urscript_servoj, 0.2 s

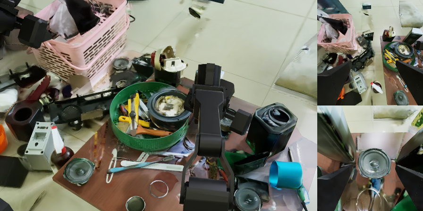R joints 24 138 117 -30 20 20, 579 -115 72, 67 -7 -74, -6 -100 4, 86. L joints -2 76 96 -63 -1 -2, 341 305 345, 73 0 -68, 1 -100 0, 86. Camera -63 -294 769, 59 37 -72, 53 -85 0
servoj([0.4198, 2.4169, 2.0366, -0.5274, 0.3489, 0.3460]) # right
rq_move(1) # right
servoj([-0.0313, 1.3257, 1.6711, -1.0992, -0.0256, -0.0266]) # left
rq_move(0) # left

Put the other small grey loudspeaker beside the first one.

servoj([0.4120, 2.4274, 2.0466, -0.5246, 0.3501, 0.3826]) # right
rq_move(0) # right
